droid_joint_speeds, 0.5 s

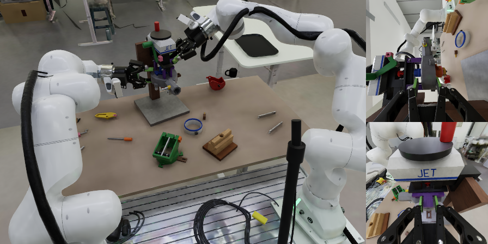R joints 146 -49 -106 -85 13 120 -81, 609 -15 281, -20 84 -51, 97 23 -1, 35. L joints -2 41 -5 -83 -81 79 -146, 615 78 214, -32 -95 1, 0 -1 -100, 53. Camera -397 231 834, 72 -21 -66, -28 -96 0

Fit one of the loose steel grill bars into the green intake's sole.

[-0.02, 0.01, 0.00, 0.01, 0.01, -0.04, -0.01, 0.59, 0.02, 0.01, 0.00, 0.02, 0.01, -0.02, -0.01, 0.40]
